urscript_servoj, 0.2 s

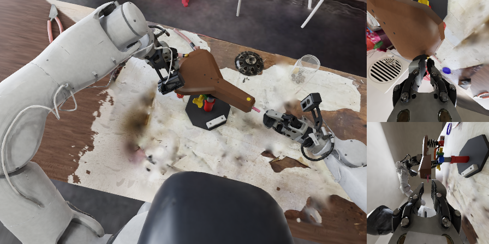R joints 44 -23 -58 -99 98 -25 46, 458 -177 217, 36 93 -2, 0 -2 -100, 18. L joints 120 67 -121 -76 81 -32 46, 543 147 253, 27 -37 -89, -40 79 -46, 0. Camera 159 27 868, 31 7 -95, 22 -98 0
servoj([0.7760, -0.3990, -1.0170, -1.7339, 1.7052, -0.4277, 0.7989]) # right
rq_move(217) # right
servoj([2.1021, 1.1658, -2.1120, -1.3262, 1.4058, -0.5672, 0.8060]) # left
rq_move(255) # left

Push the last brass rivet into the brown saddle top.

rq_move(216) # right
servoj([2.1077, 1.1668, -2.1170, -1.3380, 1.3968, -0.5639, 0.7881]) # left
